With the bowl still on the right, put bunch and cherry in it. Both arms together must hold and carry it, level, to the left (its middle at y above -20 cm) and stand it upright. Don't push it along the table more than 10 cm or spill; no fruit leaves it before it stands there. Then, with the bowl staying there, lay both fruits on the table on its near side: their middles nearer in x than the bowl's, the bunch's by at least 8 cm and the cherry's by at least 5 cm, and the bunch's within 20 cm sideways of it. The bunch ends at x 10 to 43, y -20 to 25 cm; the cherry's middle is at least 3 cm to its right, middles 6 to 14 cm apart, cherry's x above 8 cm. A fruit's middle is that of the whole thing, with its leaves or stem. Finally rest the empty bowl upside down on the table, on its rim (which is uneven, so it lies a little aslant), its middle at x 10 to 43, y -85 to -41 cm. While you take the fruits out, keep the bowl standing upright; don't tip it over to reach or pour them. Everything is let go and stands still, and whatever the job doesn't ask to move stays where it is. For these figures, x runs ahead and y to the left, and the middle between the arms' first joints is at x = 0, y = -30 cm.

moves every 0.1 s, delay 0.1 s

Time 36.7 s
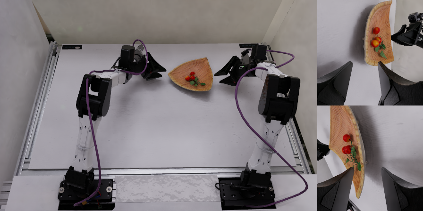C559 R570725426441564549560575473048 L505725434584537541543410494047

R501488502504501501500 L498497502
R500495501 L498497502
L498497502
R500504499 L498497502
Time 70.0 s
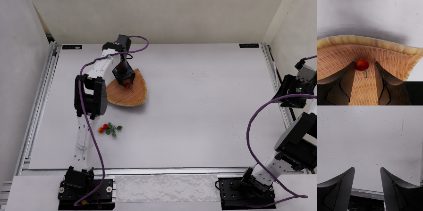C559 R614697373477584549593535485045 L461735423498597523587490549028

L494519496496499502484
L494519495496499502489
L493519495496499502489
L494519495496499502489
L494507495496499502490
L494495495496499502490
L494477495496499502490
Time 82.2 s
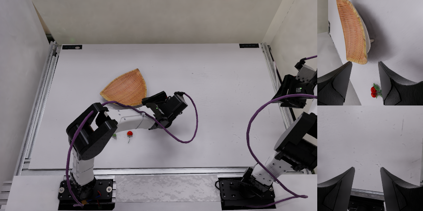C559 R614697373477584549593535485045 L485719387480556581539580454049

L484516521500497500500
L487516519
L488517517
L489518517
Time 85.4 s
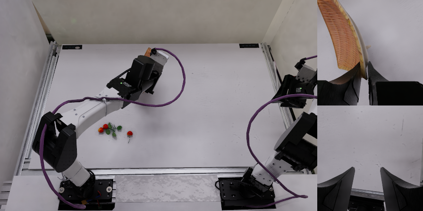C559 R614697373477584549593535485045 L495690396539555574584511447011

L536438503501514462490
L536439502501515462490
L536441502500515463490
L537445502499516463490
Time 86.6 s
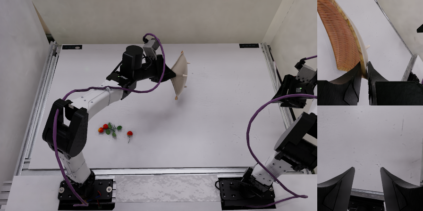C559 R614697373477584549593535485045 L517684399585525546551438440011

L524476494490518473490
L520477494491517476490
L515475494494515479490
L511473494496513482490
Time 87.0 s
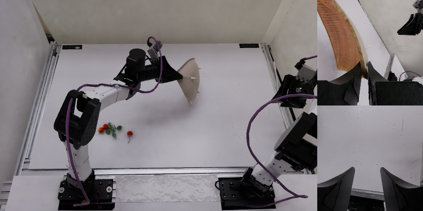C559 R614697373477584549593535485045 L523689398592516535533421449011

L509470495499512484490
L507471496500511486490
L506474497500511487490
L506475498500510487490
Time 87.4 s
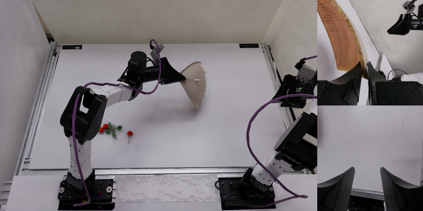C559 R614697373477584549593535485045 L526689398595510529523414454011

L505475498501509488490
L502473498503508490490
L501471498505507492490
L500469498506506493490
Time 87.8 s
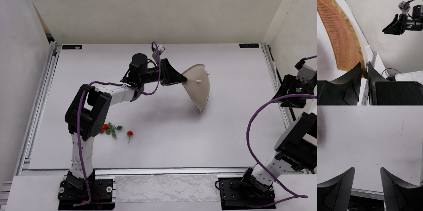C559 R614697373477584549593535485045 L527691397596507526517411458011

L499470499507506494490
L499472499507505494490
L499473499507505495490
L499474499506505495490
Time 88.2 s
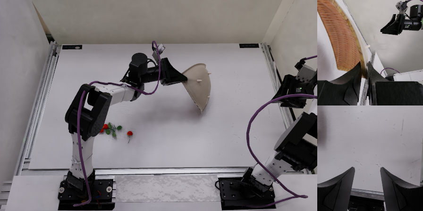C559 R614697373477584549593535485045 L527690397597506526516411458011

L499475499506505495490
L499475499506505495490
L498474499506505495490
L498475499506505495490
L498475499506505495490
L499475499506505495490
L499475499507505495490
L498475499507505495490
L498475499507505495490
L498475499507505495490
L499475499506505495490
L499475499506505495490
L499477499506504496490
L499482499505504496490
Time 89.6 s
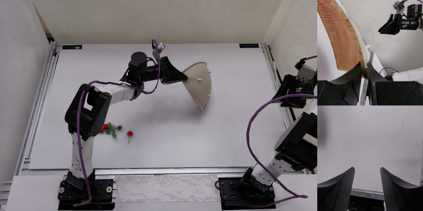C559 R614697373477584549593535485045 L527687398597503524514411456011

L499484498504503497490
L499484499504503497490
L499484499504503497490
L499484499504503497490
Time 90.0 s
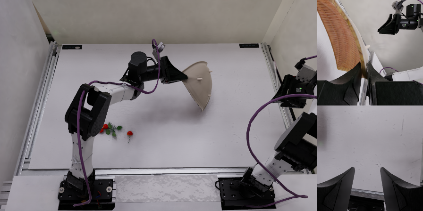C559 R614697373477584549593535485045 L527687397597503524514411456011

L503494499496504495490
L508504499489505493490
L511516500482505491490
L514525499477504491490
L515526497476504490490
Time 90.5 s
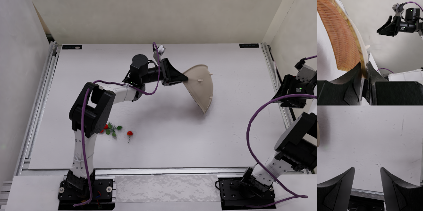C559 R614697373477584549593535485045 L529695399597503524510405471011

L515522495476504489490
L514520495477503489490
L513522496476503489490
L509523498484502491490
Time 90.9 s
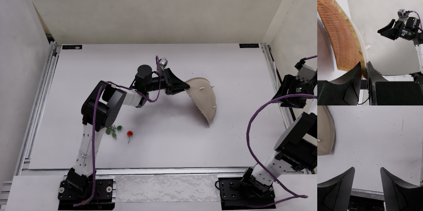C559 R614697373477584549593535485045 L532707398597502522503400496011

L507532498490502494490
L503532497495502500514
L500534496496503506512
L498533495495503512529
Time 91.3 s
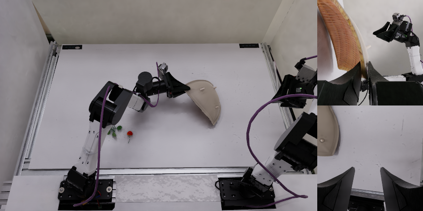C559 R614697373477584549593535485045 L533714399597498523498400502022

L496525496498503514519
L497522495500503516529
L496519495501504517517
L497514496502504517527
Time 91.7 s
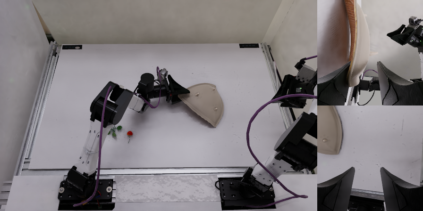C559 R614697373477584549593535485045 L532725398597513521512401507056

L498507498504504516517
L501499500505504515527
L503503500503503516517
L503502498502502515512
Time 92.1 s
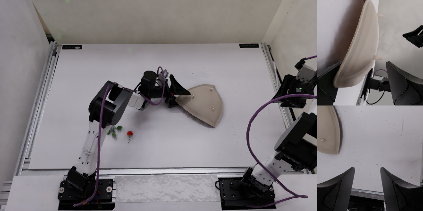C559 R614697373477584549593535485045 L532728399595525519525403503087

L501505496501502515500
L492503496501502511500
L483502497501501508500
L474502497500501506500
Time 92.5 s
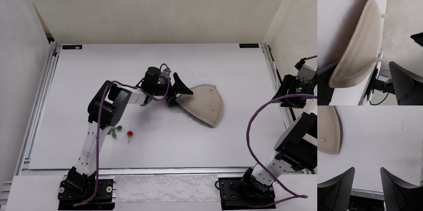C559 R614697373477584549593535485045 L533729398593533518533406501087

L468502498499500505500
L463502498498500504500
L464502496498501504500
L464491492498502503500
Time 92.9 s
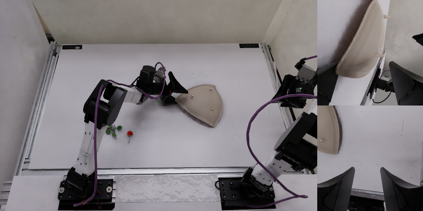C559 R614697373477584549593535485045 L525729401591535521535406501087

L463480488498503503500
L459464489497503502500
L458447493498504500500
L459434495500505499500
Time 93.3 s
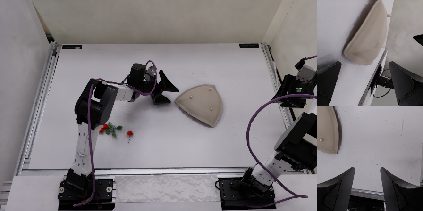C559 R614697373477584549593535485045 L513724402589538523539408504087

L459431495500506499500
L473447492499507498500
L486464489499507498500
L497481484498507498500
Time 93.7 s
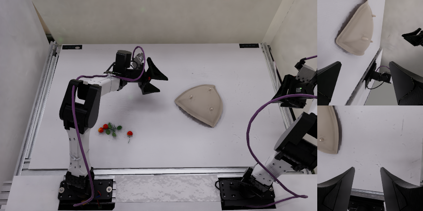C559 R614697373477584549593535485045 L503709405589538525539408502087

L501489483497507498500
L502487486499507498500
L502486488500506497500
L502485489500506497500
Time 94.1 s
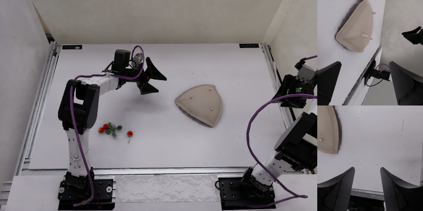C559 R614697373477584549593535485045 L503710404589540523540408504087

L503484489500506497500
L503484489500506497500
L503484490501506497500
L503484491501506497500
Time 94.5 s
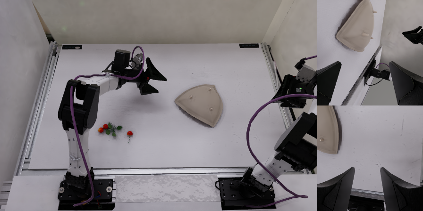C559 R614697373477584549593535485045 L502711403589540522540408505087

L503484491501505497500
L503483491501505497500
L503484491501505497500
L503484491501505496500
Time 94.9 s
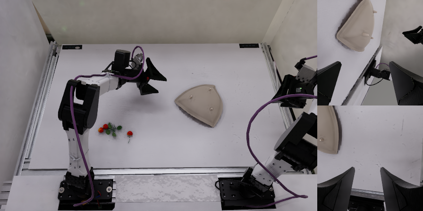C559 R614697373477584549593535485045 L502711403589540522540408505087

L503484491501505497500
L503483491501505497500
L503484491501505497500
L503484491501505497500
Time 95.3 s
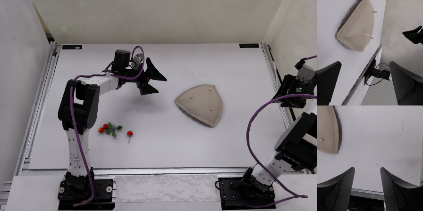C559 R614697373477584549593535485045 L502711403589540522540408505087

L503484491501505496500
L503484491501505496500
L503484491501505497500
L503484491501505497500
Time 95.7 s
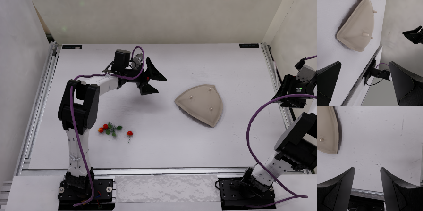C559 R614697373477584549593535485045 L502711403589540522540408505087

L503483491501505497500
L503484491501505497500
L503484491501505497500
L503483491501505496500
L503483491501505496500
L503484491501505497500
L503484491501505497500
L503483491501505497500
L503484491501505496500
L503483491501505496500
L503483491501505497500
L503484491501505497500
done
